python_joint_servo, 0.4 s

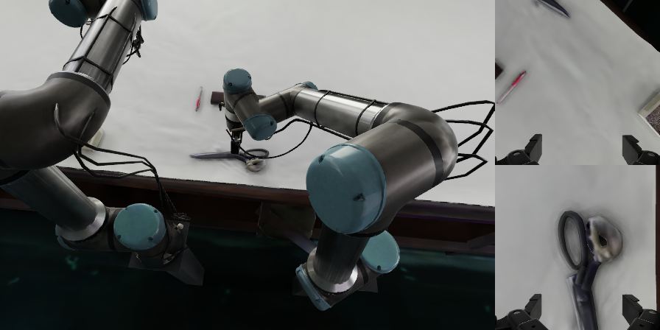R joints 123 -76 113 -127 -90 -55, 360 89 88, 0 0 -100, -100 3 0, 88. L joints 94 -86 93 -97 -90 -38, 510 470 281, -1 0 -100, -67 74 1, 87. Camera -184 24 954, 47 2 -88, 9 -100 2
right.servo_j([2.148, -1.335, 1.967, -2.211, -1.572, -0.954])
right.gripper.move(0.088)
left.servo_j([1.634, -1.497, 1.618, -1.689, -1.572, -0.667])
left.gripper.move(0.087)

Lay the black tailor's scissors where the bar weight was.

finish()
